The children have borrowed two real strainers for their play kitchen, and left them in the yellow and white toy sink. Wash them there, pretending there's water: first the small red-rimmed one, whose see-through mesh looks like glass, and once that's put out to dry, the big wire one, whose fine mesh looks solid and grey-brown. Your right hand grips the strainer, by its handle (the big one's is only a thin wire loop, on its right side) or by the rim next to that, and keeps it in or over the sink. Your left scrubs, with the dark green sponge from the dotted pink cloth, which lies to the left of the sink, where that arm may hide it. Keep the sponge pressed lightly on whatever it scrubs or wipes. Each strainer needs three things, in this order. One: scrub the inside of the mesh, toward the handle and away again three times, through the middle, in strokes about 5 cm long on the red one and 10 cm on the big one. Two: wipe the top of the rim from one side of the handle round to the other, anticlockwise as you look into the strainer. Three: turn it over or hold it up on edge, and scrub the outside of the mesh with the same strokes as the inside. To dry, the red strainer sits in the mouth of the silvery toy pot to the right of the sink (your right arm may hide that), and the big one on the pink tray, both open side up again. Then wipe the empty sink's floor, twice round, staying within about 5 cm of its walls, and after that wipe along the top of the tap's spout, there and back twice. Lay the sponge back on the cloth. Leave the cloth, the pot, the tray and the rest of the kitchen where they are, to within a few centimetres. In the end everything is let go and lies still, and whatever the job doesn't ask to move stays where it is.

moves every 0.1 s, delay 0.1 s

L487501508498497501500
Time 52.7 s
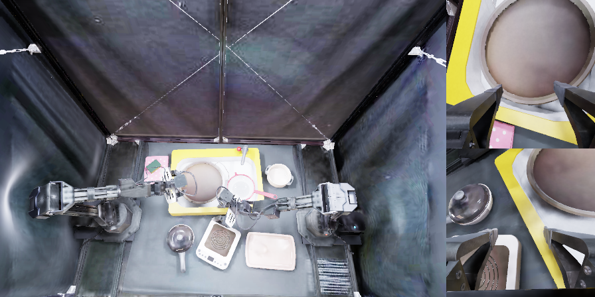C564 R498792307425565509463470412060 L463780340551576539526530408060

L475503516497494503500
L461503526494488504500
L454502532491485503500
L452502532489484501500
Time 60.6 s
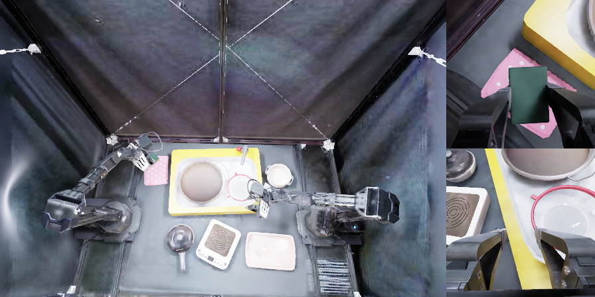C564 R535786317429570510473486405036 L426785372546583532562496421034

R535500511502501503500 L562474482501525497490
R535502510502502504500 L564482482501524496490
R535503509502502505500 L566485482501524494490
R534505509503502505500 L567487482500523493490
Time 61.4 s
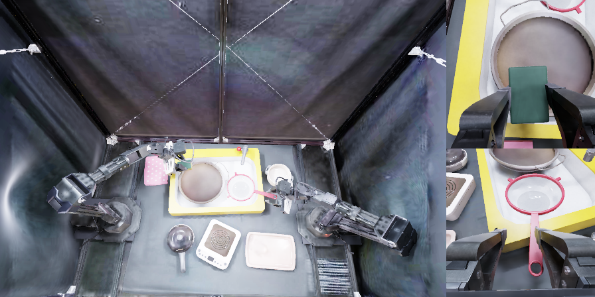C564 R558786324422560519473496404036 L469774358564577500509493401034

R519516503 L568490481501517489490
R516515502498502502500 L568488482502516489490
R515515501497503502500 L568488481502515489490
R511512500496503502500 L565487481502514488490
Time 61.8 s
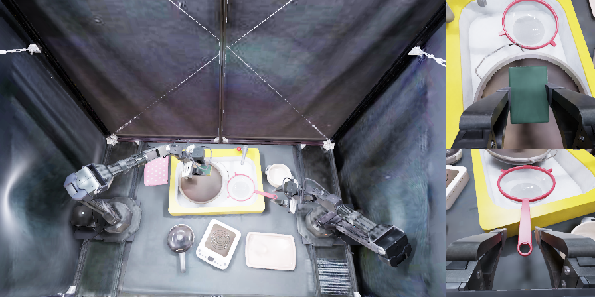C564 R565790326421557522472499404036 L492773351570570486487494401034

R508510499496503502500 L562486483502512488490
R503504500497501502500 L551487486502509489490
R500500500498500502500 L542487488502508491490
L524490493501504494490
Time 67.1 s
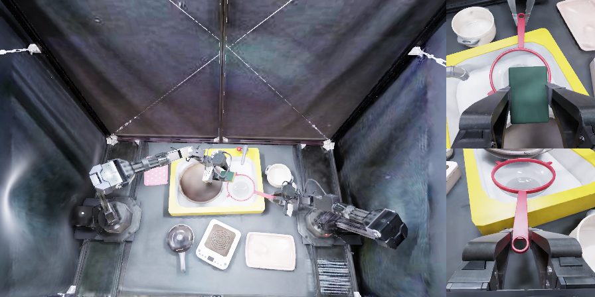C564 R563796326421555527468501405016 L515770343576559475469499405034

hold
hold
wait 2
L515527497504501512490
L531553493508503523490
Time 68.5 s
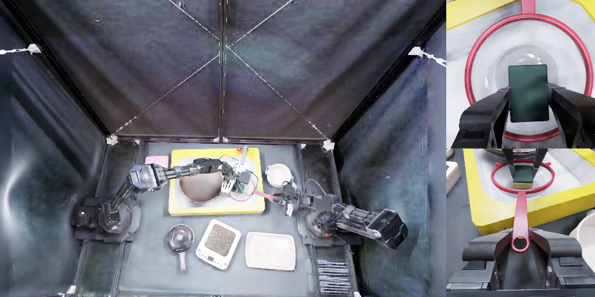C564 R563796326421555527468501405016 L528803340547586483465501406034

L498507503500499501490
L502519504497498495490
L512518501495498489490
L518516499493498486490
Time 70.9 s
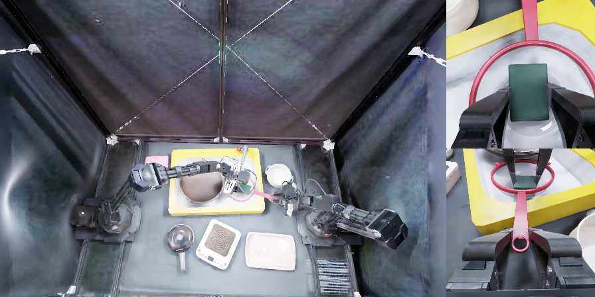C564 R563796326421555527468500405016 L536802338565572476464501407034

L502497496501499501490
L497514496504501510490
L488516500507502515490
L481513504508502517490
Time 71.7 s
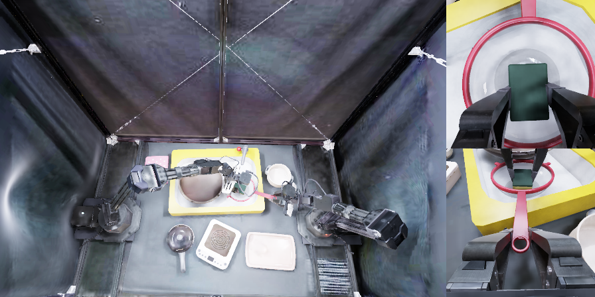C564 R563796326421555527468500405016 L529803339548586483465500406034

L497505505500500500490
L503519504497499495490
L512518501495498489490
L519515498494497486490
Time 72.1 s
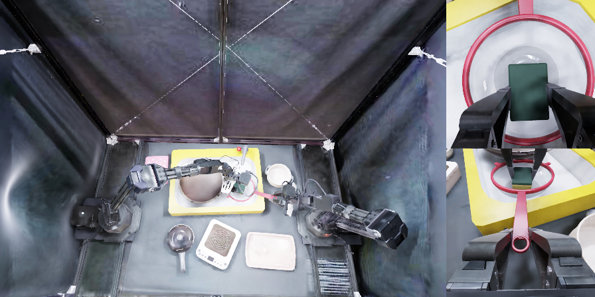C564 R563796326421555527468500405016 L529804339549585481464501407034

L520505495493498485490
L519495494492498485490
L513486497494498488490
L509478497496498490490
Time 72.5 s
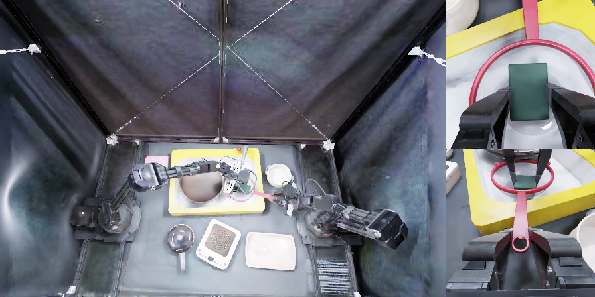C564 R563796326421555527468500405016 L536802339565572476464501407034

L502498496500499501490
L498515495504501510490
L489516500507501515490
L481513503508502517490
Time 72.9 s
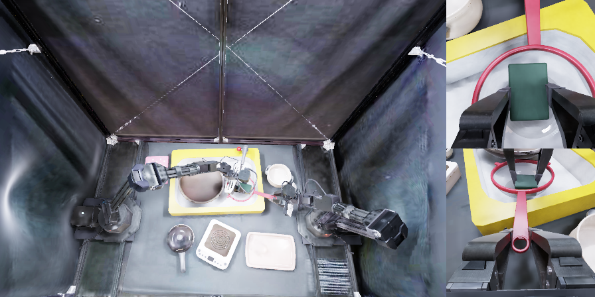C564 R563796326421555527468501405016 L536802339563574477466500406034

L476504506508502517490
L476494508508501515490
L482490508506501511490
L489488507505501508490
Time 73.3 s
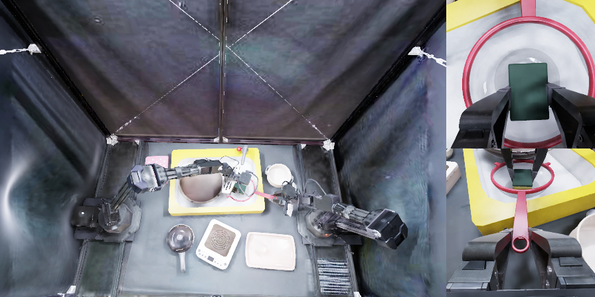C564 R563796326421555527468501405016 L529803339548586482465500406034

L495487507502500501490
L497488504499499496490
L496471506495498489490
L492455510493498485490
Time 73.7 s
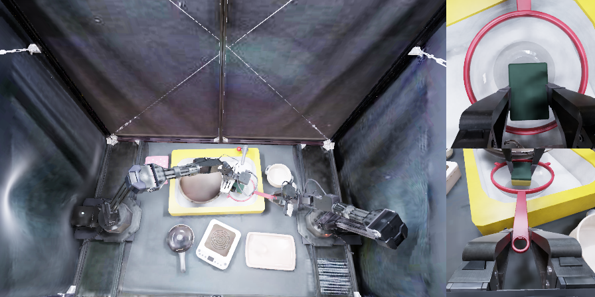C564 R563796326421555527468501405016 L526800339546587482464500407034

L492458511494497487490
L495470508496497491490
L500486500499499495490
L505491497500501497490
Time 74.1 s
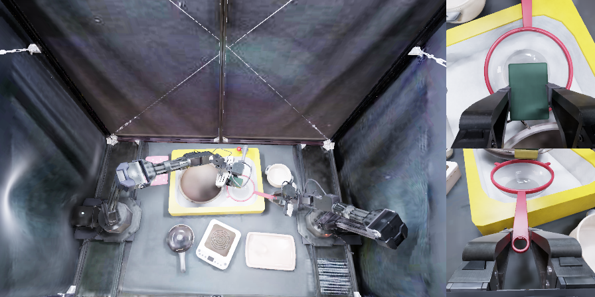C564 R563796326421555527468501405016 L525789342558578477466498406034

L504495496
L504495497
L503496498
L503496499
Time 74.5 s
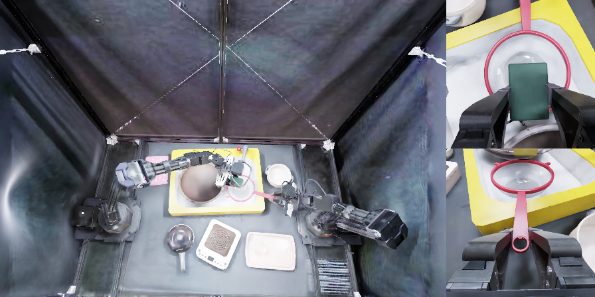C564 R563796326421555527468501405015 L525788342558578477465498406034

L503496498
L504497498
L503496499
L503496499
L504496498
L503496499
L503496499
L503497498
L503496498
L522499494500482501490
L540501490499463503490
L551501485500457503490
L551503483501460503490
L543511490503470502490
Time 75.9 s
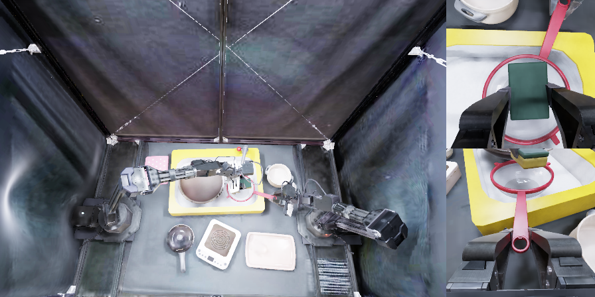C564 R563796326421555527468501405015 L537788339559581500511492401034

L535518496504478501490
L521520503504489501490
L511517506504496500490
L503507517502488499490
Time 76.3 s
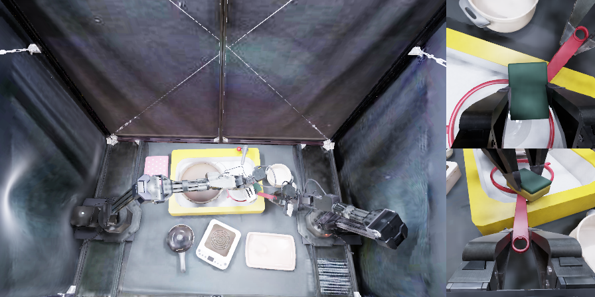C564 R563796326421555527468501405015 L547794336555582516536494407034

L499503525500477500490
L491503536499470501490
L483505544499467501490
L473504542500475501490
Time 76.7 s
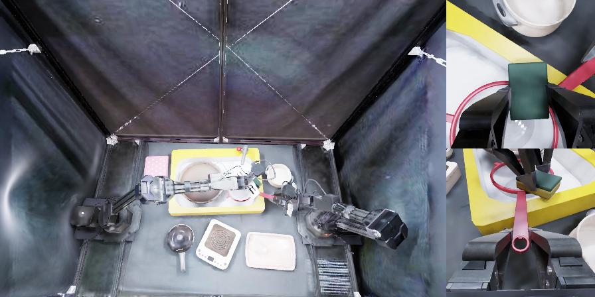C564 R563796326421555527468500405015 L546794343549582529561491421034

L465502541501483501490
L459504533502496502490
L458504527503505501490
L459505515504515501490
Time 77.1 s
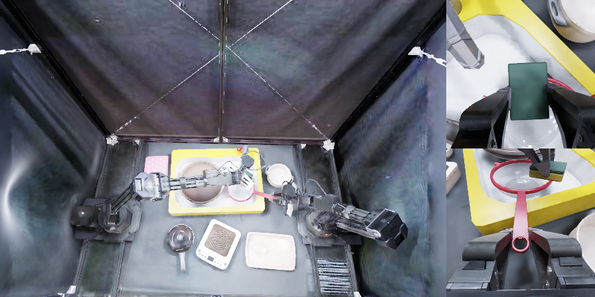C564 R563796326421555527467500405015 L536795352544583535572491431034

L460506507504521500490
L461508496503525501490
L462510489502525501490
L469509478502525501490
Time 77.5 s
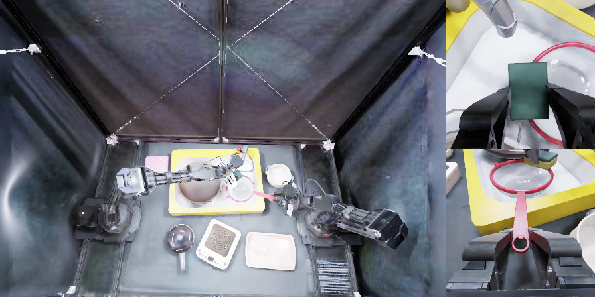C564 R563796326421555527468500405015 L523796353553581525549495413034

L474509470501525501490
L476511469500524502490
L477514468499522504490
L488512465499517504490
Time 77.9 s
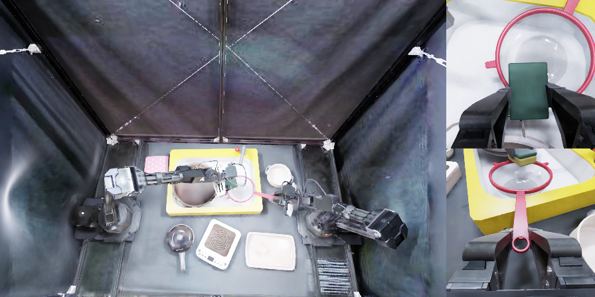C564 R563796326421555527468501405015 L518795342561579509515500401034

L496511459498514504490
L508512458498507504490
L519509460499502503490
L528506467
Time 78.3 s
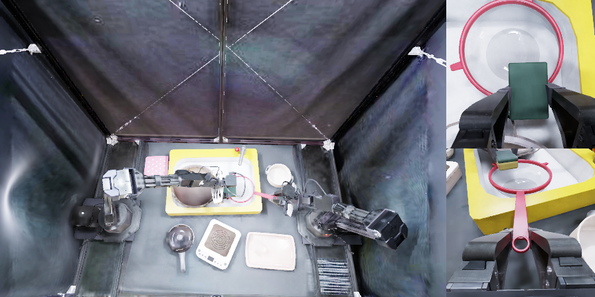C564 R563796326421555527468501405015 L518796332560580501503498400034

L533505470501503501490
L537504476501504501490
L539503482
L538503492
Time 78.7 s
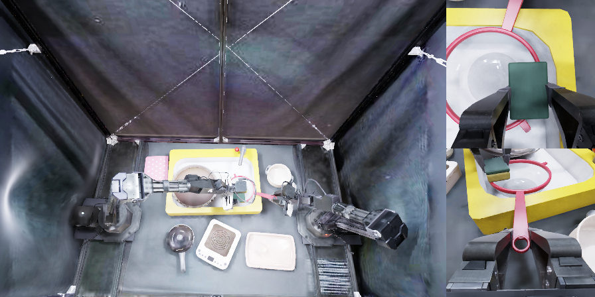C564 R563796326421555527468501405015 L529795325559580501503498400034

L537503500
L532502513501500500490
L528502524501498500490
L520499525
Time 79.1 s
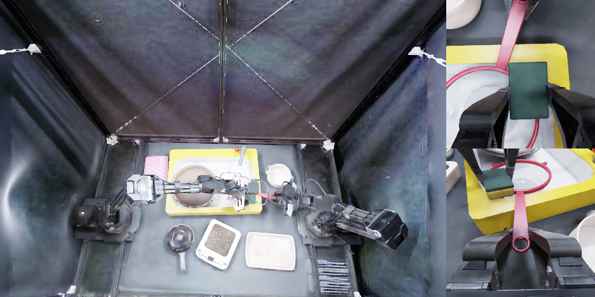C564 R563796326421555527468501405015 L541794324559581499501498400034

L512499527
L499480524501498499490
L489464519501500498490
L463456521501504501490
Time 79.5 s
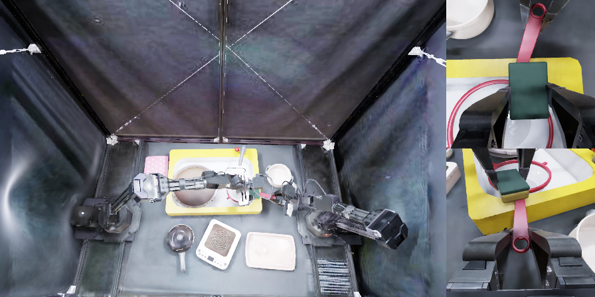C564 R563796326421555528467500405015 L544792330558581499502498400034

L442453523501507504490
L426469520499512507490
L421482515497517508490
L420491508494519506490
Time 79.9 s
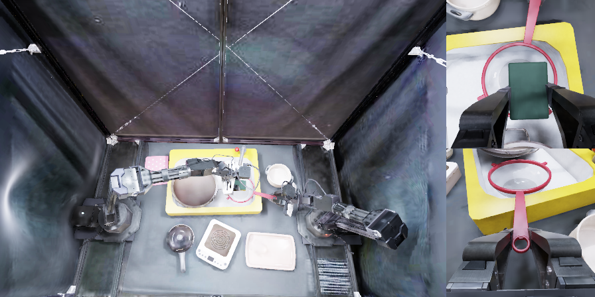C564 R563796326421555527468500405015 L524779337553585492488498401034

L421493506493519504490
R500483500511498504490 L422494504491517500490
R501467499520496508490 L422494503489515497490
R499450499530493510490 L422495504487512493490
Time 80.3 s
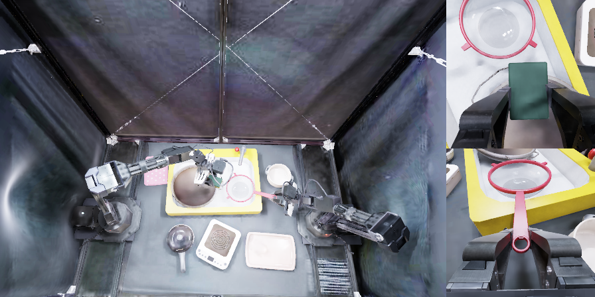C564 R563793326419550530469507405015 L496776339546585473463490408034

R497442500536491510490 L422497504487509490490
R488438501541487501490 L424497502487503486490
R479434504546483493490 L428496500486499482490
R471442502547480485490 L438497500488494480490
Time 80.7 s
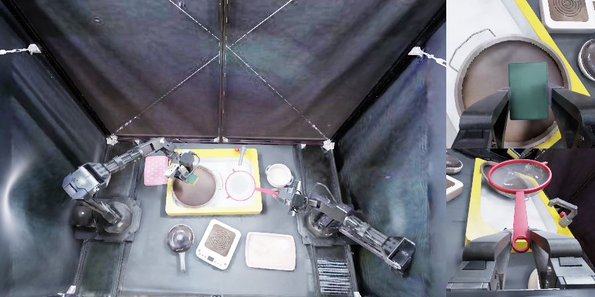C564 R561773327411530536481547414015 L468773342554572457451486414034

R471452505546482481490 L447500500489490481490
R469463504546484480490 L464501499492490486490
R467466505547485482490 L476502498494491490490
R463469504548485484490 L484503497496493492490
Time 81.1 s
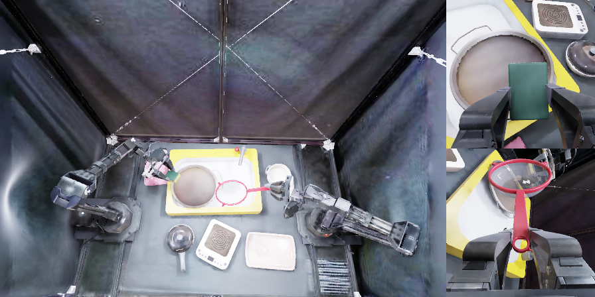C564 R551759327411533531516587454015 L451771343572555458457489411034

R460471505548486486490 L486503497496493493490
R455476506549487487490 L486503499495493494490
R451478506549487489490 L486503498495493494490
R449483507547487491490 L486503499496493493490
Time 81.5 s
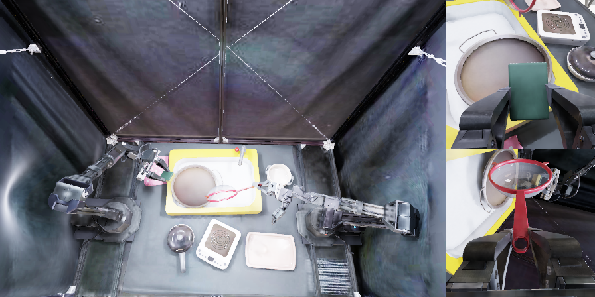C564 R537753328412533533540591514015 L447771343580547464463492407034

R462485505533490497490 L491503498496495495490
R458486504536489497490 L492504499496495496490
R447487503542486497490 L492504498496495495490
R436489503546484497490 L491504499496492494490
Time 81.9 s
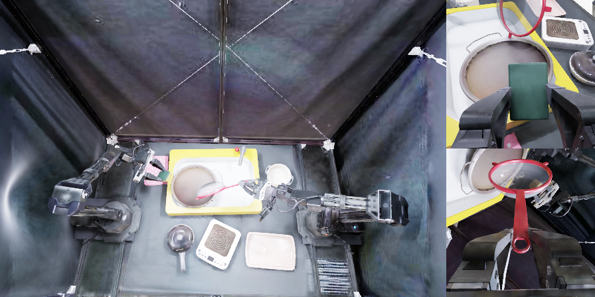C564 R522753331410528534544569558015 L443770344585542470469494405034

R435492505545483499490 L491504498496491494490
R436495508543483501490 L491504499497491494490
R440498509539482503490 L492504499497491494490
R444500509536481504490 L492504499496491493490
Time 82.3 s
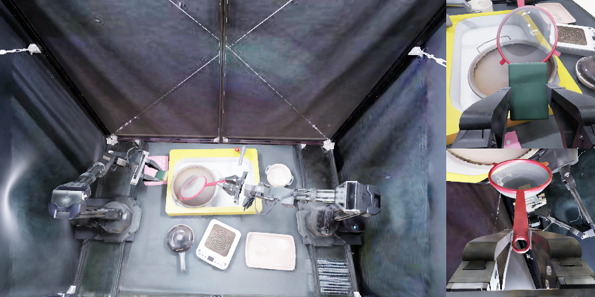C564 R500755333405519526530527591015 L440770344591536479479497402034

R459508505526484503490 L498505498496492494490
R473514503517488501490 L503506498496494495490
R491513499507494500490 L513509496496497497490
R502520496501498496490 L520512494495500499490
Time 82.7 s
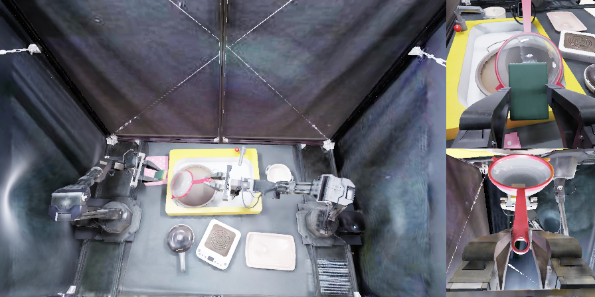C564 R487758337402511514514501599015 L440770345595530488488499401034

R502519494499499496490 L516509496496501500490
R500515495500499496490 L507505501497500500490
R499513494500499497490 L501504502
R500514494500499496490 L501504500497500500490
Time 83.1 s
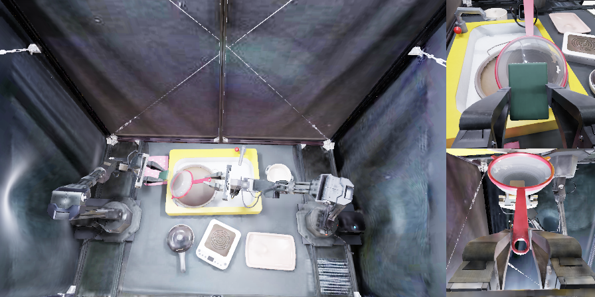C564 R487759337402510514514501599015 L444771345595530489488499401034

R500515494500498496490 L500504500497501500490
R500515494500498496490 L500504500497501499490
R500515495500499496490 L500504500497501499490
R500514494500499496490 L500504499496500500490
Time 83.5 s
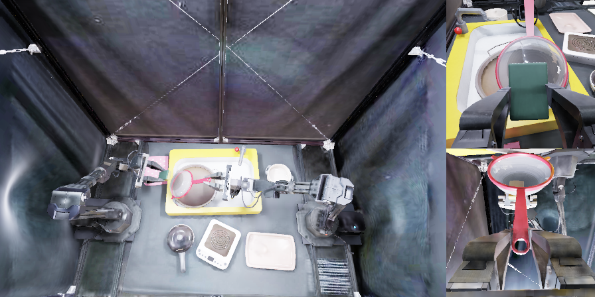C564 R487759337402511514514501599015 L444771345595530489488500401034

R500515494500499496490 L500504499496500500490
R500514494500499496490 L500504500496500500490
R500514495500498496490 L500504500496500500490
R500515495500498496490 L500504500496500500490
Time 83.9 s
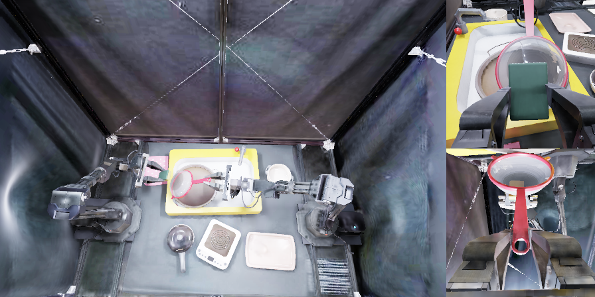C564 R487759337402511514514501599015 L444771345595530489488500401034

R500515494500499496490 L500504499496500500490
R500514494500499496490 L501503500496500500490
R500514494500499496490 L500504500496500500490
R500514494501498496490 L500504500496500500490
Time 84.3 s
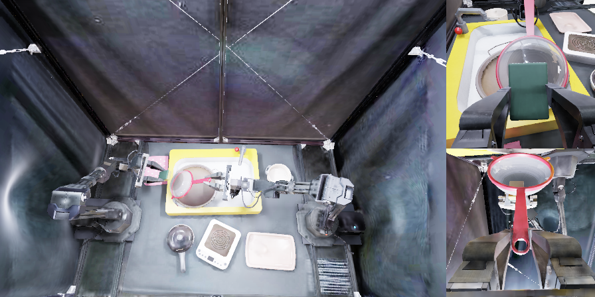C564 R487759337402511514514501599015 L444771345595530489488500401034

R500514495500499496490 L500504499496501500490
R499496500500500499490 L495500500495501499490
R499478505500501502490 L491497501495501498490
R494478507 L488496502494501498490
R489481507501500501490 L488497501494502498490
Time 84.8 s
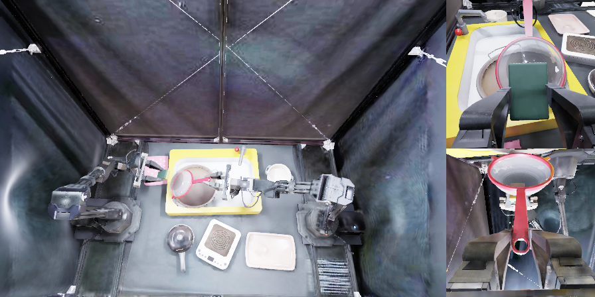C564 R487758337402512514515502599015 L442770345595529488488500401034

R486490510 L487499501494502499490
R484498511 L487501501493502499490
R492514508500500501490 L493507497492502498490
R499531503500500498490 L499513493492503498490
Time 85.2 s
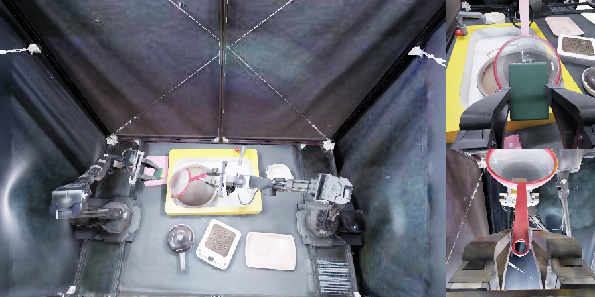C564 R483754340401509514515502599016 L438768346595527486486497401034

R501534500500500496490 L503513493494503499490
R501536498500500494490 L504512493494502499490
R500531495500499494490 L502508496496501500490
R499528493500498494490 L500504501498500500490
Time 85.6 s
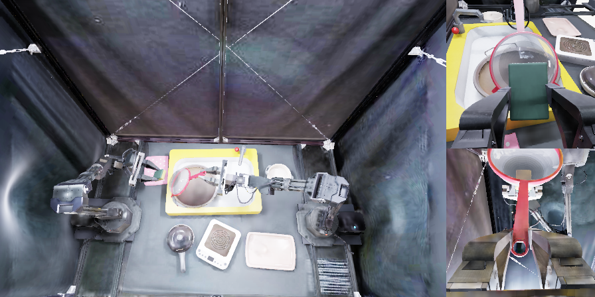C564 R482754342401505516516502599016 L438771346595526484485495401034

R499529493500498493490 L500503500
R499528493500498493490 L500503499
R499528492500498493490 L500503499
R499528493500498493490 L500503499497501499490
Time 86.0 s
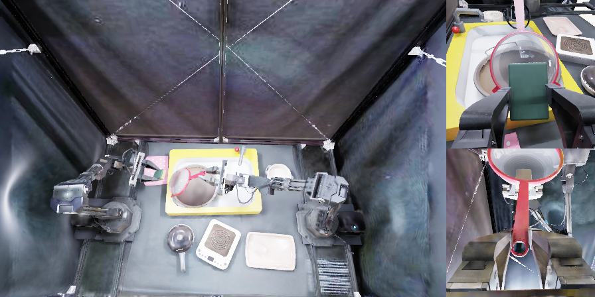C564 R482754342401504516516502599016 L438771346595527484485496401034

R499528493500498493490 L500503499496501499490
R499529492500498493490 L500503499497501499490
R499528492500498493490 L500503499497501499490
R499527493500498493490 L500503499497500500490
R499528492500498493490 L500503499496500500490
R499527493500498494490 L500504499496501500490
R499529493500498493490 L500503500496500499490
R499527493500498493490 L500504499496501499490
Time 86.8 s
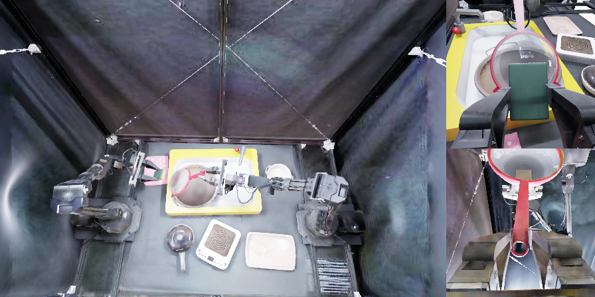C564 R482754342401504516516502599016 L438771346595527485485497401034

R499527492500498493490 L500504499496501499490
R499528493500498493490 L500504499496500500490
R499528492499498493490 L500503499496500499490
R499528492499498493490 L500503498496501499490
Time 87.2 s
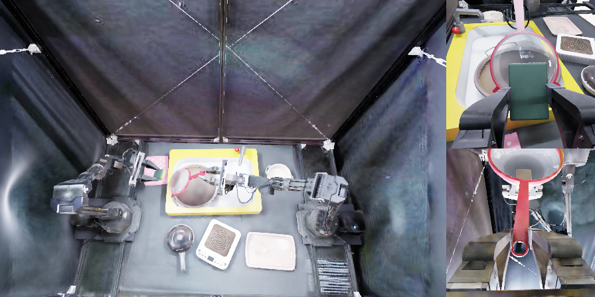C564 R482754342401504516516502599016 L438771346595527484485496401034

R499527492500498493490 L500504499496500500490
R500500500500500500490 L500500500500500500490
R500500500
R500503499
R500502499 L500503500
R501503499 L500503500
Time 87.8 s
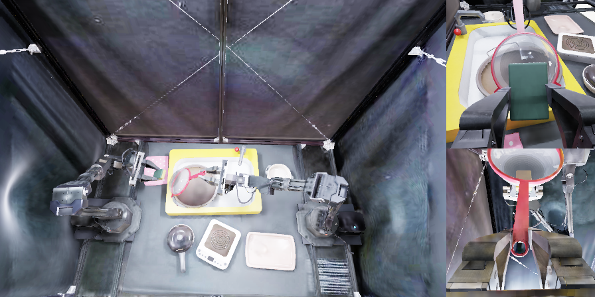C564 R482754342401504516516502599016 L438770346595527485485499401034

R500502499 L500503499
R500504499
R500502498
R500503498
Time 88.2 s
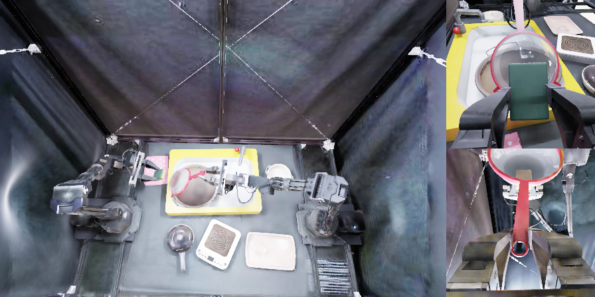C564 R482754342401504516516502599016 L438771346595527485485497401034

R501503499
R500504498
R500502499
R500502498
R501503499
R502492502502499500490 L497500498500498499490
R504481504503499501490 L493499497500497498490
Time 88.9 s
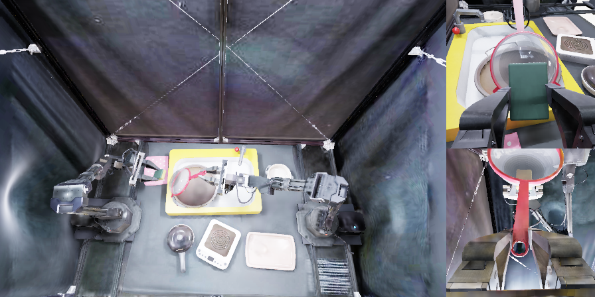C564 R482754342401504516516502599016 L438771346595527485485497401034

R503475502505498502490 L492498497500496497490
R503465500506497505490 L492497497500496497490
R498467501507496507490 L493498497500497497490
R493473501508495507490 L493498497500497497490
